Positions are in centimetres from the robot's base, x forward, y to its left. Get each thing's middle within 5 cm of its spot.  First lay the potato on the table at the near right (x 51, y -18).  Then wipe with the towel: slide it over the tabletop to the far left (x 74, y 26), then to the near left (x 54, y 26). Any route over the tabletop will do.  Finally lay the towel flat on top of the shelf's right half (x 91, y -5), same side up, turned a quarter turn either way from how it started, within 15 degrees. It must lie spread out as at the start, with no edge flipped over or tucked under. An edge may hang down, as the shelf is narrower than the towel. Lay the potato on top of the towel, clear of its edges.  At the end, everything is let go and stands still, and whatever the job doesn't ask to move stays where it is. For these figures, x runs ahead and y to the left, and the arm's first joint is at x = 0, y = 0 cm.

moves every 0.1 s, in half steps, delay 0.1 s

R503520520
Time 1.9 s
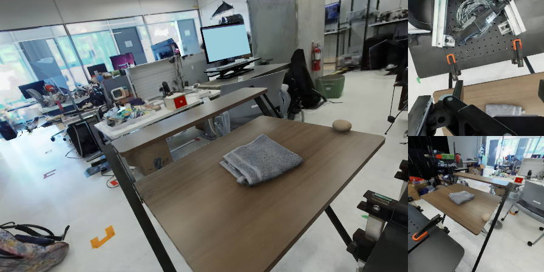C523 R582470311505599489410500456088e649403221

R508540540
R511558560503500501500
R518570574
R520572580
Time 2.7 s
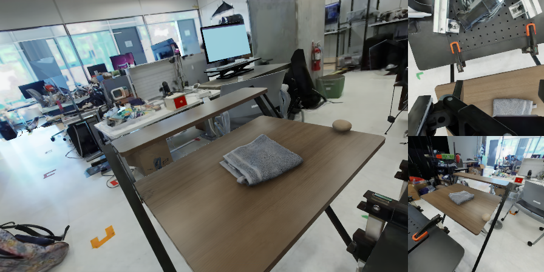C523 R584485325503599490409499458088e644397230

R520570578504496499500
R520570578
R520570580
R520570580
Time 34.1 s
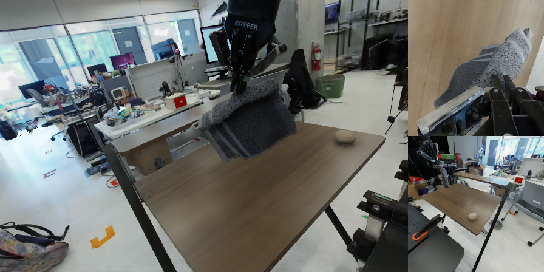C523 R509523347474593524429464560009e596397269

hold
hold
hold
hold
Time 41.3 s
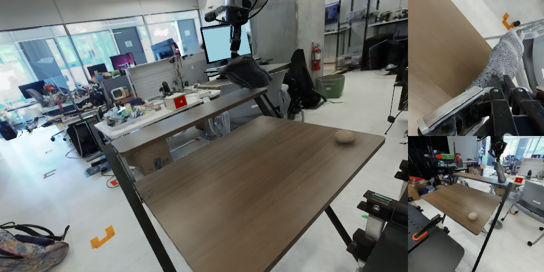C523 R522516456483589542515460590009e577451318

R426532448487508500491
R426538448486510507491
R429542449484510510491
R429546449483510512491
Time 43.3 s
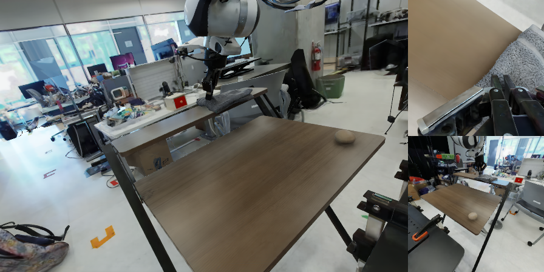C523 R492545434466591524537489592009e571462316

R480516499499506503491
R482512498
R485506499
R485504499
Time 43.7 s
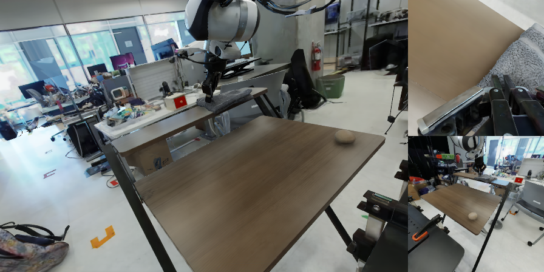C523 R492547434465590525538489592009e571463316

R485504499
R484504497
R488506496
R492506496
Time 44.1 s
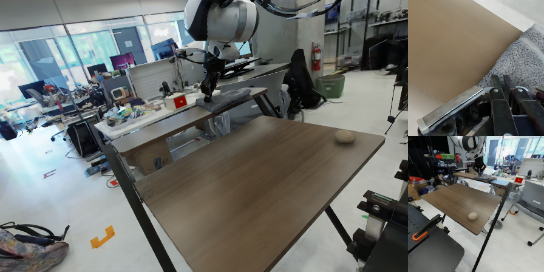C523 R491547434465590525539490592009e571464316

R497504499
hold
R504498499
R506498500
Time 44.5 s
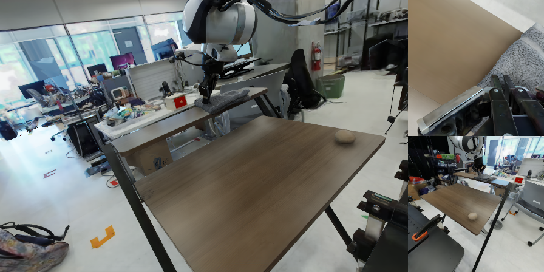C523 R489548433464590525539490591009e571466316

R506498500
R506498500
R506498500
R504498499
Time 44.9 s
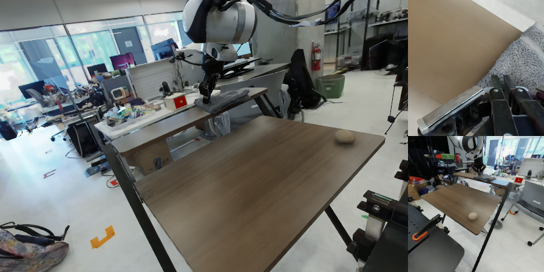C523 R489547433465590525539490591009e571466317

hold
hold
hold
R502498499500500500517
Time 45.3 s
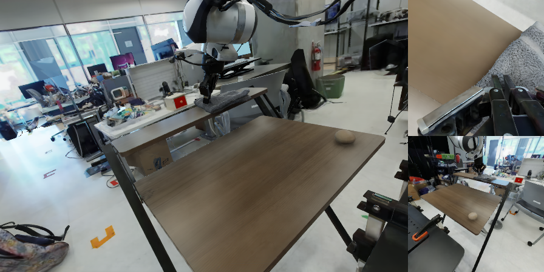C523 R490548433465590525539490591009e571466317

R502498499500500500517
R501498497500500500517
R501498497500500500509
hold
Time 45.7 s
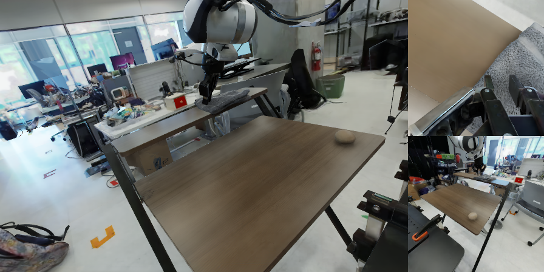C523 R490547434465590525539490591026e571466317

hold
hold
hold
hold
hold
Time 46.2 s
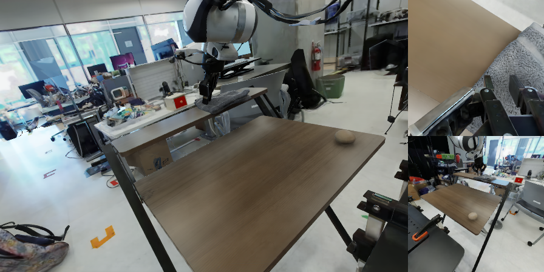C523 R490547434465590525539490591026e571466317

hold
R510474492501494497500
R521448486501488496500
R542436474502478493540
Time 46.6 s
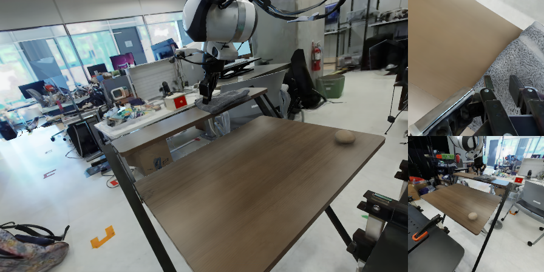C523 R490546433466591524539490592026e571463316

R559434464500472489540
R579454453499466485540
R588472443498462484540
R592488437498458484540
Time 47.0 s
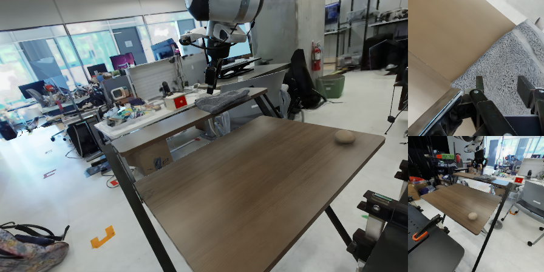C523 R498537431467592522526486596049e572450313

R593496435498458484534
R591496435498458484526
R588494437498458484517
R585492440499456485509
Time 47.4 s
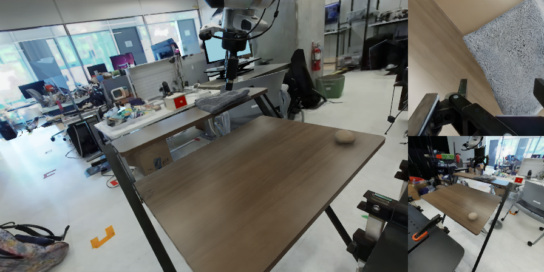C523 R512537424472595516506485599084e575437310

R583492440499456485500
R583496442499456485500
R584500444500458487500
R585504448500458487500
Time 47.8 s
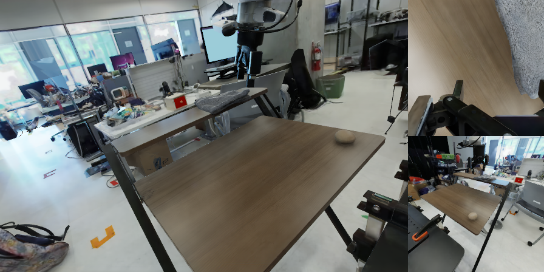C523 R525537416478597510485486598088e579428306

R585506452500460487500
R585510459500462489500
R585512463503466490500
R584516468504468492500
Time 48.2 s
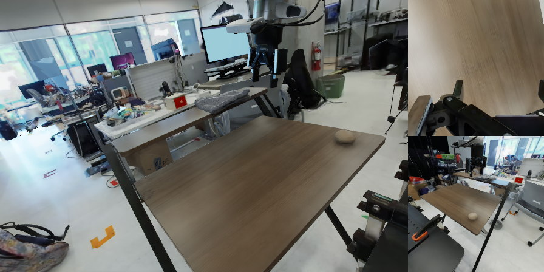C523 R538540407484599504466490593088e583421304

R583518470505468492500
R581522471505468492500
R579524472505470492500
R578526474505470492500
